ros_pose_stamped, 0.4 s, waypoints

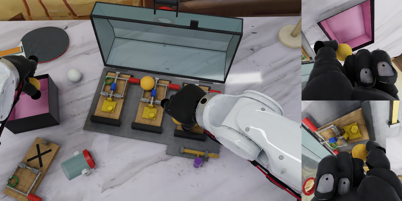R 458 -56 66, 0 1 -100, -94 -34 0, 36, tips -61 -106 192, -48 -153 203, -50 -116 104, -25 -109 113, -14 -107 107. L 510 327 125, 6 -11 -99, 86 50 0, 35, tips -25 113 211, -11 149 210, -23 116 122, -2 109 119, 11 106 111. Camera 158 -5 698, 47 4 -88, 2 -100 -4
right_pose: {position: {x: 0.4578, y: -0.0563, z: 0.0660}, orientation: {x: -0.818, y: 0.576, z: 0.004, w: 0.001}}
right_gripper: {position: 0.0359}
right_thumb: {thumb_x: -0.0606, thumb_y: -0.1059, thumb_z: 0.1920}
right_index: {index_x: -0.0479, index_y: -0.1527, index_z: 0.2027}
right_middle: {middle_x: -0.0497, middle_y: -0.1157, middle_z: 0.1037}
right_ring: {ring_x: -0.0253, ring_y: -0.1085, ring_z: 0.1128}
right_little: {little_x: -0.0141, little_y: -0.1065, little_z: 0.1075}
left_pose: {position: {x: 0.5095, y: 0.3269, z: 0.1250}, orientation: {x: 0.498, y: 0.865, z: -0.030, w: 0.054}}
left_gripper: {position: 0.0353}
left_thumb: {thumb_x: -0.0248, thumb_y: 0.1134, thumb_z: 0.2108}
left_index: {index_x: -0.0107, index_y: 0.1491, index_z: 0.2105}
left_middle: {middle_x: -0.0233, middle_y: 0.1162, middle_z: 0.1216}
left_ring: {ring_x: -0.0024, ring_y: 0.1094, ring_z: 0.1192}
left_little: {little_x: 0.0112, little_y: 0.1061, little_z: 0.1113}

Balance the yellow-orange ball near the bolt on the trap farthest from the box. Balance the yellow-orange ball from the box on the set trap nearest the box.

right_pose: {position: {x: 0.5204, y: -0.0752, z: 0.0752}, orientation: {x: -0.765, y: 0.644, z: 0.001, w: 0.002}}
right_gripper: {position: 0.0275}
right_thumb: {thumb_x: -0.0608, thumb_y: -0.1057, thumb_z: 0.1920}
right_index: {index_x: -0.0483, index_y: -0.1533, index_z: 0.2030}
right_middle: {middle_x: -0.0498, middle_y: -0.1158, middle_z: 0.1036}
right_ring: {ring_x: -0.0254, ring_y: -0.1086, ring_z: 0.1127}
left_pose: {position: {x: 0.5187, y: 0.3070, z: 0.1235}, orientation: {x: 0.584, y: 0.810, z: -0.010, w: 0.058}}
left_gripper: {position: 0.0268}
left_thumb: {thumb_x: -0.0250, thumb_y: 0.1132, thumb_z: 0.2108}
left_index: {index_x: -0.0108, index_y: 0.1495, index_z: 0.2107}
left_little: {little_x: 0.0112, little_y: 0.1061, little_z: 0.1114}
